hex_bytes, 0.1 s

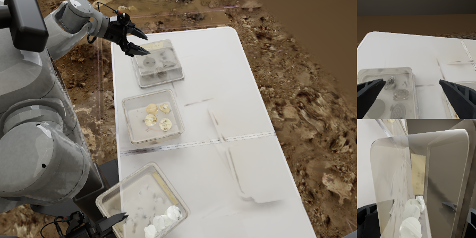R -155 871 210, 84 9 53, 18 -98 -12, 67. L -120 767 800, 80 59 11, 17 -5 -98, 79. Camera 976, 0 85 53, 100 0 0

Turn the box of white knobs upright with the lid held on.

80177376A7FE814743AB4800800800800800800000
